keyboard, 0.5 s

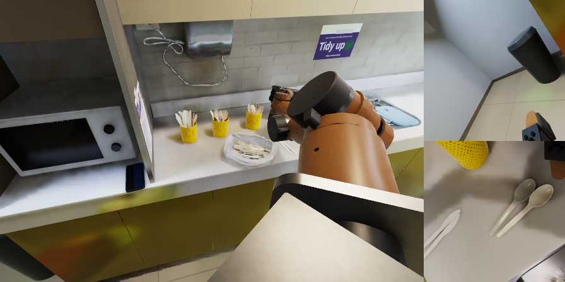R 423 624 1127, -26 96 -4, -90 -26 -35, 37, tips -95 -78 145, -94 -114 152, -71 -131 148, -37 -90 44, -19 -109 35. L -735 930 -43, -83 41 39, 45 8 89, 151, tips -95 46 167, -183 208 116, -160 232 110, -37 90 43, -18 109 35. Base. Head -45 38. Camera 686, -1 61 79, 100 1 0

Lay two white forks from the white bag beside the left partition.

R> d23 r25 s20 i3 e1 l3 x1 index 1 1 0
